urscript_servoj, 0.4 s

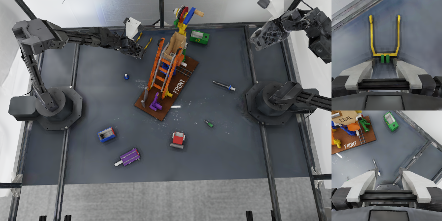R joints -50 -48 33 -1 73 2, 154 -332 299, 38 33 -86, 66 -75 0, 45. L joints 38 19 28 38 19 -53, 297 138 14, 40 -25 -88, -53 -85 -1, 41. Camera -319 -13 968, 30 1 -95, -2 -100 -1
servoj([-0.8717, -0.8416, 0.5841, -0.0201, 1.2767, 0.0314]) # right
rq_move(70) # right
servoj([0.6638, 0.3398, 0.4943, 0.6672, 0.3300, -0.9244]) # left
rq_move(87) # left

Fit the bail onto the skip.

rq_move(66) # right
servoj([0.6633, 0.3407, 0.4814, 0.6659, 0.3316, -0.9262]) # left
rq_move(90) # left
